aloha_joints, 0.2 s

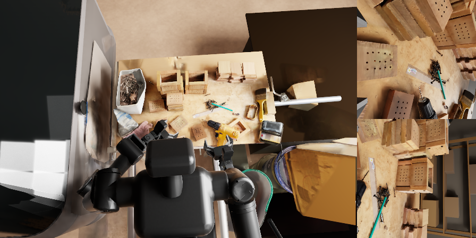R joints 71 -8 -5 -148 -8 3 6, 248 -223 140, 94 16 -29, 16 -99 -3, 107. L joints 7 33 -34 -136 19 53 -5, 330 -2 57, 50 -65 -56, -79 -61 1, 89. Camera 1 -27 1258, 30 -1 -95, -6 -100 -1
[0.113, 0.568, -0.602, -2.377, 0.324, 0.920, -0.089, 0.83, 1.232, -0.139, -0.092, -2.584, -0.144, 0.046, 0.097, 1.00]

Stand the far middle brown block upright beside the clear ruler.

[0.109, 0.565, -0.604, -2.375, 0.322, 0.920, -0.088, 0.83, 1.232, -0.139, -0.092, -2.584, -0.144, 0.046, 0.097, 1.00]
